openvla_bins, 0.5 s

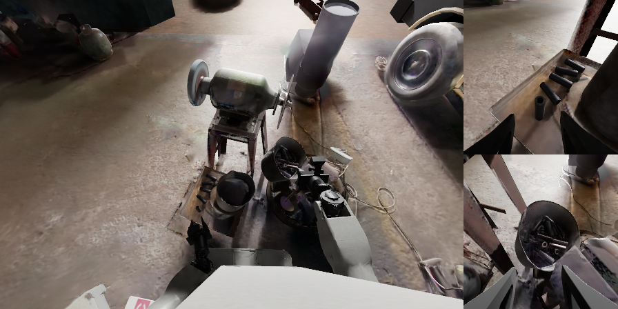R 297 65 761, -3 -43 90, 100 -4 1, 44. L -163 311 877, -27 -62 74, 95 -28 11, 44. Base. Camera 1044, -1 -47 -88

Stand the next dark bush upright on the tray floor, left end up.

done
